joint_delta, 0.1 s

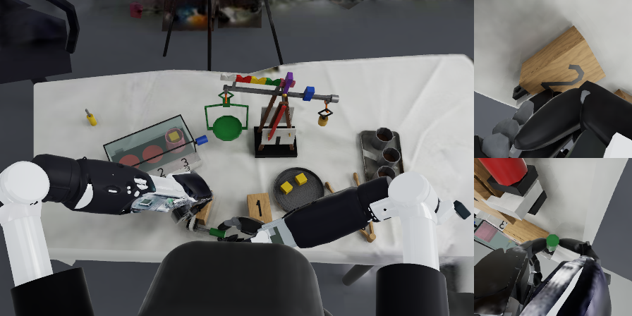R joints -82 -27 107 -101 134 -4 -3, 286 44 22, 44 67 -59, -87 15 -48, 14, tips 20 5 147, 12 46 144, 0 30 93, -13 21 91, -33 33 93. L joints -103 44 -126 -103 19 26 -6, 334 93 42, -12 -23 -97, 65 -75 10, 0, tips 17 25 143, 28 51 134, 28 31 78, 40 30 74, 52 32 72. Camera 2 2 895, 48 1 -88, 1 -100 0

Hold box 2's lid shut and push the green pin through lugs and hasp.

R488511507506486506504486t500500500i500500500 L503498498499499501500500t500500500i500500500m500500500
